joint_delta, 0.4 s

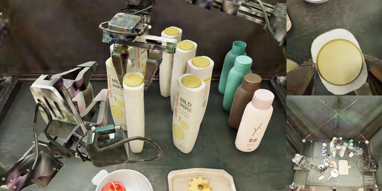R joints -30 35 -42 29 101 -97, 155 16 204, -46 14 -88, 31 95 -1, 40. L joints -24 6 29 93 90 -47, 66 73 285, 90 -42 6, 3 21 98, 52. Camera -303 -12 577, 75 2 -66, 1 -100 -1

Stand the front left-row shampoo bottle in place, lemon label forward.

R503489408513569575460
